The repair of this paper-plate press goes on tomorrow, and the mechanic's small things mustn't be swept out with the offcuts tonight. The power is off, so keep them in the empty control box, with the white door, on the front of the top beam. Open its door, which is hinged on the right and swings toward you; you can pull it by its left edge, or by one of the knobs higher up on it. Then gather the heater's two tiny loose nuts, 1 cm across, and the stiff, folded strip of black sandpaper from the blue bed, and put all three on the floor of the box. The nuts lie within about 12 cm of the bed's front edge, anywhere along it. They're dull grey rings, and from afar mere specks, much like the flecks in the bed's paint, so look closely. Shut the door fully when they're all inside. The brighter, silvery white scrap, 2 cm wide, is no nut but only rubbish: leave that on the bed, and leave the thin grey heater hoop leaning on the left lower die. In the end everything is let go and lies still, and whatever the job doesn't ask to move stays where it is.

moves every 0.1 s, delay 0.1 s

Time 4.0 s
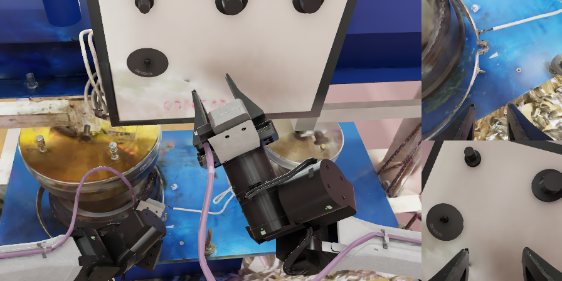C548 R504592358458456579588460524042 L477716368521573565593504464026

R480469498513498499500 L521508509500502497500
R479466500514498500500 L523507511500502496500
R473459501516498501500 L527512513499503497500
R478470500512498500500 L521508510500502498500
R479474500512499499500 L522508512500503498500
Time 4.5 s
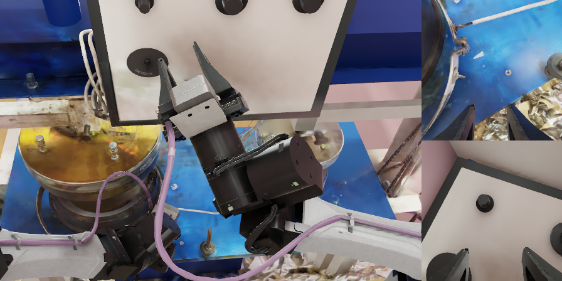C548 R493581360458445572588457519042 L483724370523576561592503462026

R482475501512499500500 L522509514500503497500
R482472503512500501500 L522513516499503498500
R486481501509499500500 L516509513
R490486499507499499500 L514506512
R495489498506499499500 L513504512501502498500
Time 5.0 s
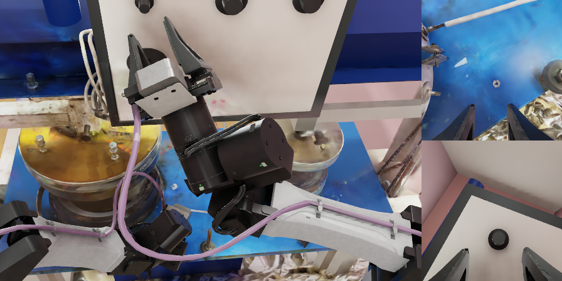C548 R485575361458437565588455515042 L489730373525577558591501459026

R497488499505500500500 L512506512500502499500
R496491500504500500500 L509506512
R495493500504500500500 L509505510
R495494501503500499500 L508504510500502500500
R496493501503500499500 L508505509
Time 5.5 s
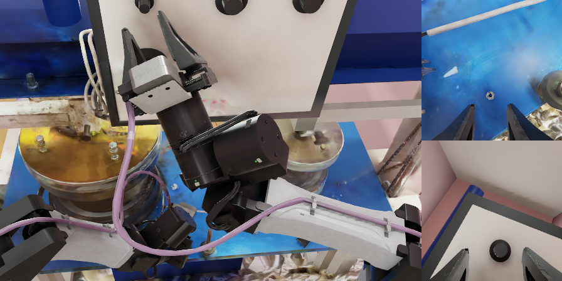C548 R484573361458434563589455513042 L492733376527578557591500458026

R497492500503500500500 L507505510
R497493500 L506503508
R497496500 L505501506
R497497500 L504499506
R498497500 L503499506
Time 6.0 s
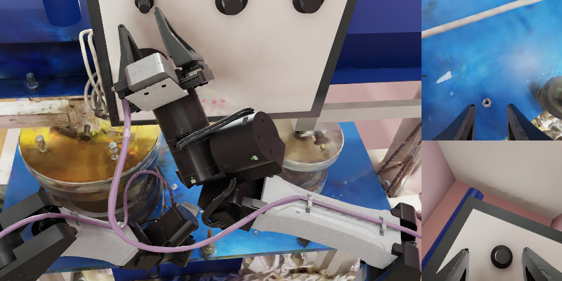C548 R483572361458433562589456513042 L494735377527578556590499457026

R499496500 L502500505
R499497500 L502500505
R499498500 L501500504
L501499503
R498501501
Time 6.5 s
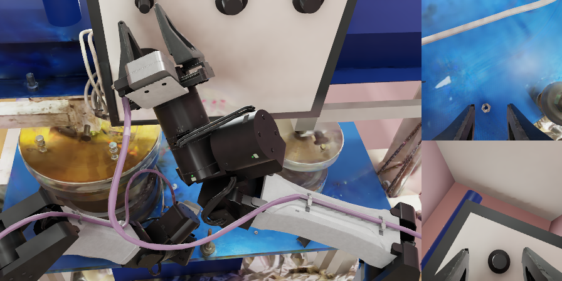C548 R483570361458432561589456512042 L494734378527578556590500457026

R498502501
R498502501
R498502501
hold
hold
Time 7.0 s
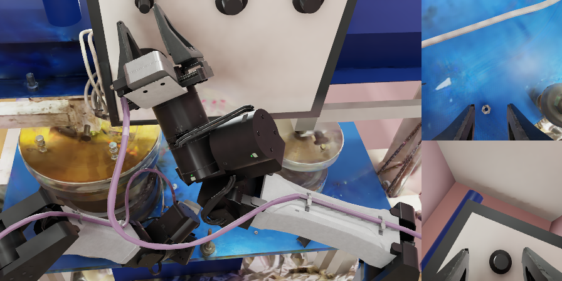C548 R483571361458433561589455512042 L494734378527578557590500457026

hold
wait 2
R502501504 L497505501
R504501508 L495510502
R504502512 L495513501
R503502512 L495514499
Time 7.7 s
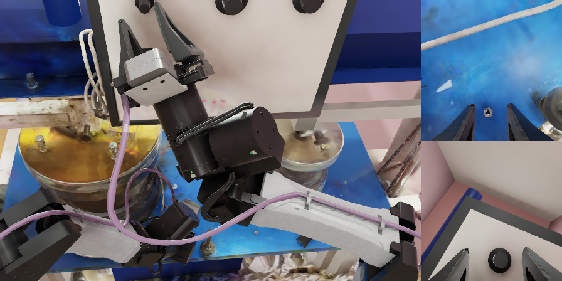C548 R483571363458433561588455510042 L494735380527577557590500457026

R502502510 L495513496
R500502506 L496510496
R499502505 L496509496
R498501505 L496510496
R498501507 L495512495
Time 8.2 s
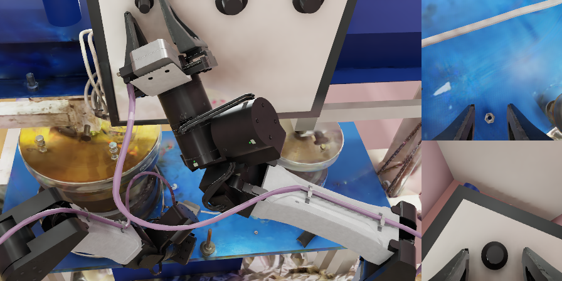C548 R484571367458433561588454510042 L494737380528577558590500457026

R497501508 L494513495
R498500506 L494511494
R499500504 L495508495
R500502504 L495507495
R500503505 L495506495
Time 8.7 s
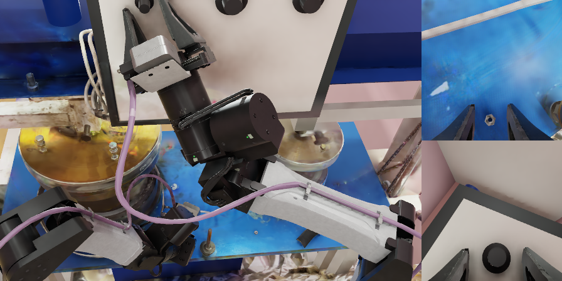C548 R483571368457432559588454511042 L494739380528577558590500457026

R500502505 L495507494
R500502505 L494507494
R500503505 L495506495
R500503504 L498504496
R500503504
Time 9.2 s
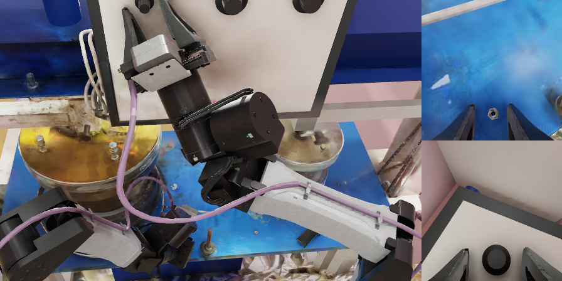C548 R483570368457431559588455512042 L493741379527578557590500457026

R500503504
R500503504
R501502503 L500503499
R501502503 L500505500
R501502504 L500504500
R501502503 L499503499
R501502503 L498503498
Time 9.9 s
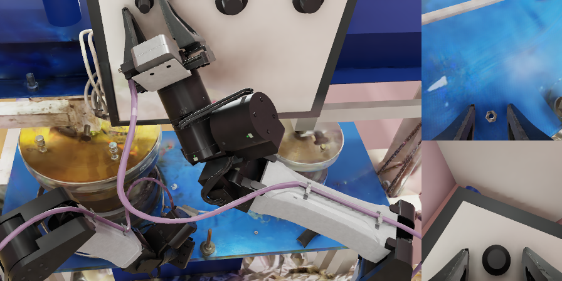C548 R483570368457431559589455513042 L493741380528577557590499457026

R501502503 L498504498
R501502503 L498504498
R501502504 L498504498
R501502503 L497503498
R501502503 L497504498
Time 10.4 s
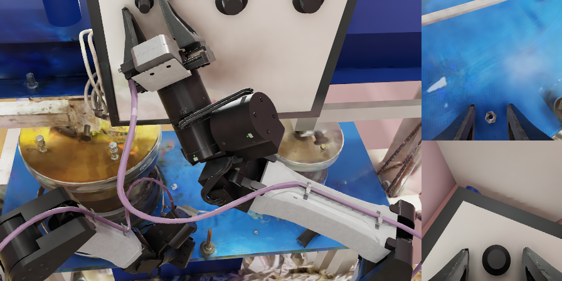C548 R483570368457431559589455513042 L494741380528577558590499457026

R501502503 L497503498
R501502504 L497503498
R501502503 L497503498
R501502503 L497503498
R501502503 L497503498
R501502503 L497503498
R500502504 L497503498
R500502504 L498503498
R500502503 L498503498
R501502503 L498503498
R501502503 L498503498
R500503503 L498503498
R500503503 L498502498
R500503503 L499502499
R500502503499501500460 L499502499499500500474
R500502503499501500460 L499502499499500500473
R500503503499501499479 L500502498499500500490
R500503503499501499478 L500502498498500500492
R500503503499501499478 L500502498499501500492
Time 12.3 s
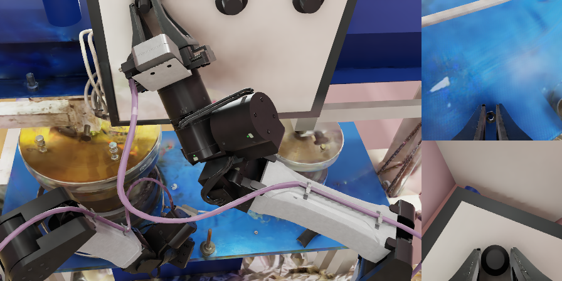C548 R483570368457431559589456513023 L493741380527577558590500457008

R500503503 L500502498499501500492
R500503503 L500498499
R499503503 L501495499
R500503503 L501492499
R500503503 L501490499
R500503503 L502487500
R500503503 L503486500
R500503503 L504486502
R500503503 L505486503
R500503503 L506486503501500496492
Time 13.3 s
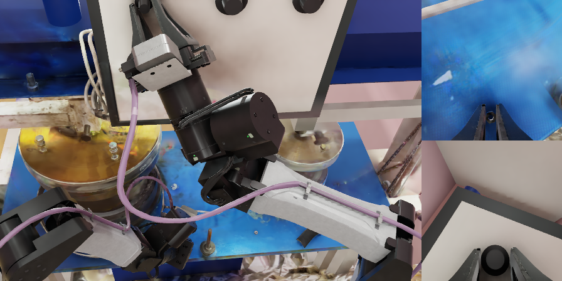C548 R483570368457431559589456513023 L492741379525579556590502457008

R500503503 L507486504501500496492
R500503503 L507486504501500496492
R500503503 L507487505502500496492
R500503503 L507488506503500496492
R500503503 L508488507503500496492
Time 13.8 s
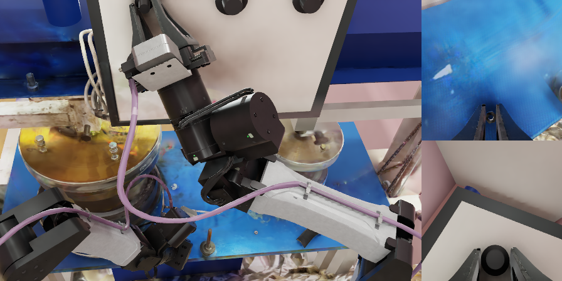C548 R483570368457431559589456513023 L491741378525581554590501456008

R500503503 L508488507503500496492
R500503503 L508488507504499496492
R500503503 L508489507504499496492
R500503503 L506492506503499497492
R500503503 L505495505503500498492
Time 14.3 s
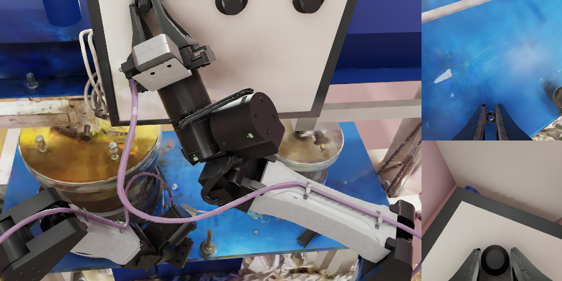C548 R483570368457431559589456513023 L492739378526580554590500456008

R500503503 L503496503
R500503503 L501498502
R500503503
R500503503
R500503503
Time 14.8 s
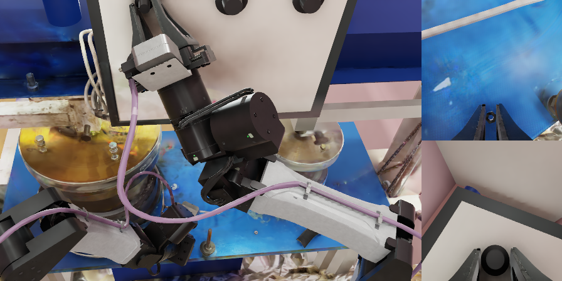C548 R483570368457431559589456513023 L493738379528578556590499456008

R499503503
R499503503
R500503503 L499501499
R500503503
R500503503 L499501499
R500503503 L499501499
R500503503 L499501499
R500503497499499499490 L498497498501499500492
R501503491499498499490 L498492497503498500492
R502503482499493499490 L496482495506498500492
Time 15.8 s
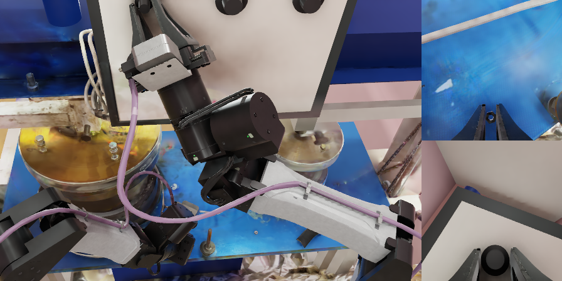C548 R483570368457431559589456513023 L493737380528577557590500457008

R504503473499489499490 L494476492508497500492
R507503462499484499490 L492469488509497500492
R511503455498481499490 L490466486509497500492
R510503464498485499490 L489479490505496501492
R511503468498487499490 L488480490505497500492
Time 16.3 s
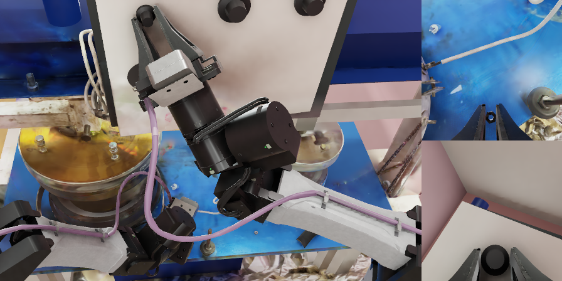C548 R485570360450431552586455524023 L494723377530568567590502457008

R511503468499487499490 L487480488504497501492
R511503469499487499490 L487480486504498501492
R515503468499486499490 L490472486504499499492
R516503467499485499490 L488472486504499499492
R516503468499486499490 L488479487503499500492
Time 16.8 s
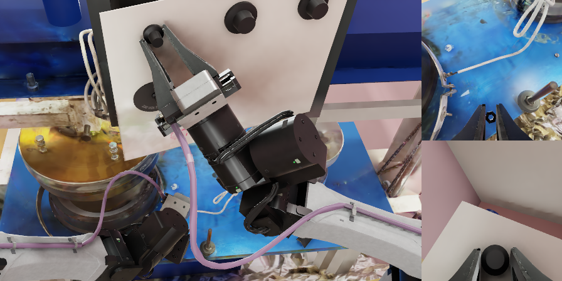C548 R488570351442431544582455537023 L492709373533560573590503457008

R517503469499486499490 L489477487503500500492
R518503469499486499490 L489477487503500501492
R518502471499487499490 L491479489502500501492
R519502472499487499490 L493473489503501500492
R521502473499487499490 L494467490503501499492
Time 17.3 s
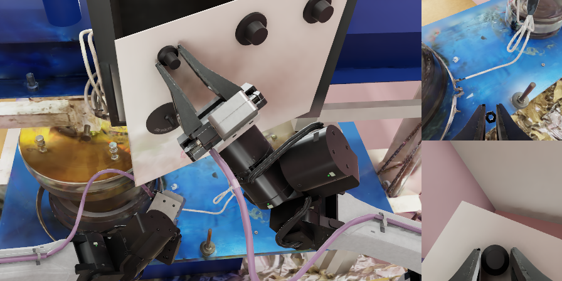C548 R493570342436432536575455549023 L489697368536553576590502456008

R519502475499487500490 L496467492503501499492
R520502475499487500490 L496463492504501499492
R520502475500487500490 L496464492504501500492
R519502477499488500490 L496470492503502501492
R519502479499489500490 L496466493503502500492
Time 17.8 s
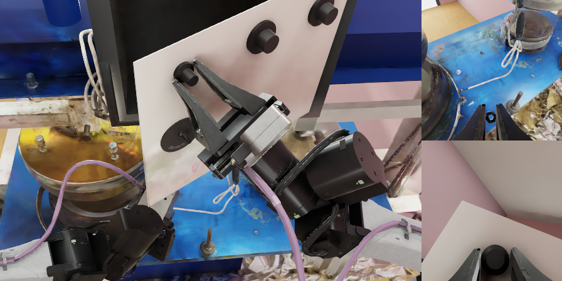C548 R499570335432432527568455558023 L488680363541546579589500454008

R519502479499489500490 L496464493503501500492
R518502481500490500490 L497468494503501500492
R519502482500490500490 L497465494503501500492
R520502481499490500490 L496465495503501500492
R518502481499490500490 L497468495
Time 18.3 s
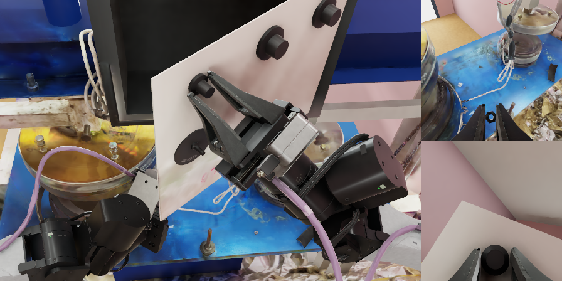C548 R502570331430432522563455563023 L487667361544541580588499452008

R519502482499490500490 L497465495503501500492
R520502483500490500490 L497464495503501501492
R519502484500490500490 L498469496
R520502483500490500490 L498466497503501501492
R520502483500490500490 L499467498502500502492
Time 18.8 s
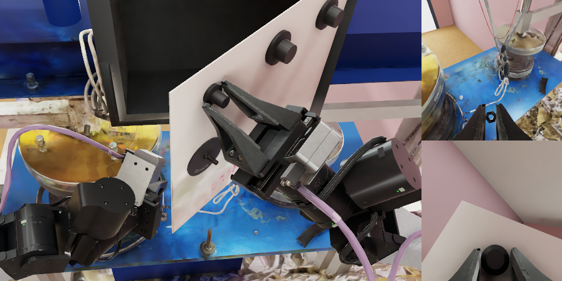C548 R506570328428432517558455568023 L486650359547535581587497451008

R519502484499490500490 L501473498502501502492
R519502484499490500490 L502471499502500502492
R520502484499490500490 L501471499502500503492
R519502485499491500490 L503473500502500503492
R517501487500492500490 L502470500502500503492
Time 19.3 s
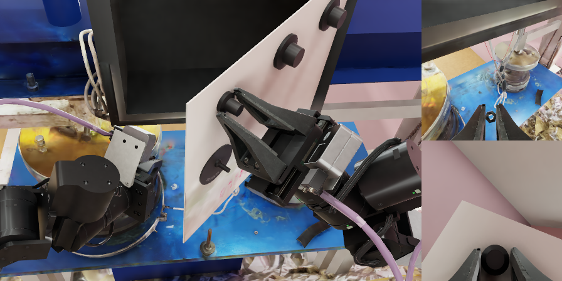C548 R509570325427433512553455571023 L485634358548529583587497451008

R514502489500494500490 L502473501501500504492
R512501490500494501490 L504474501501500504492
R512501491500495501490 L504487500501500504492
R512501491500495501490 L504493500500500505492
R512501491500495501490 L505495501500500505492
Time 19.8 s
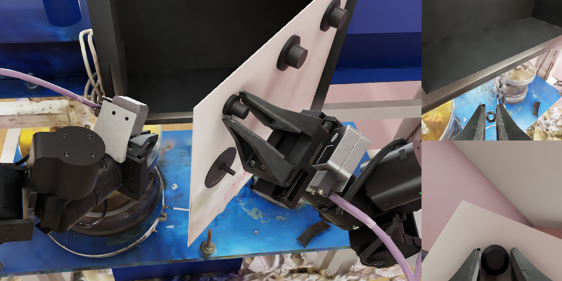C548 R510570324427433511552455572023 L484621358548525584587497451008

R512501491500495501490 L506490502500500503492
R512501491500495501490 L505492501
R512501491500495501490 L505495501500500503492
R512501491500495501490 L506499501500500504492
R512501491500495501490 L507499502500500504492
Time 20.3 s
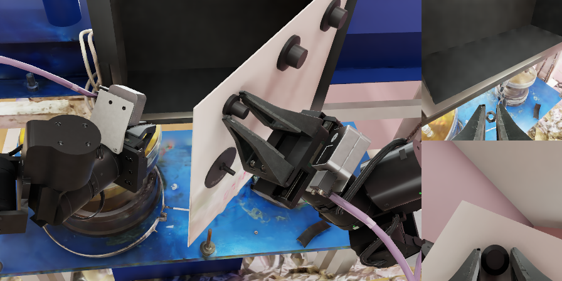C548 R510570324427433511552455572023 L483616358547524585588497452008

R512501491500495501490 L508499501500500503492
R512501491500495501490 L508497501
R512501491500495501490 L507497501
R512501491500495501490 L507499501
R512501491500495501490 L507503501499501503492
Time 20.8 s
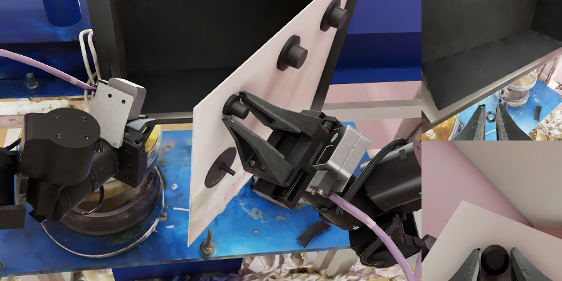C548 R510570324427433511552455572023 L483613359547524585588498452008

R512501491500495501490 L507506501499501504492
R512501491500495501490 L508506501499501503492
R512501491500495501490 L508505501499501503492
R512501491500495501490 L508505501
R512501491500495501490 L507504501
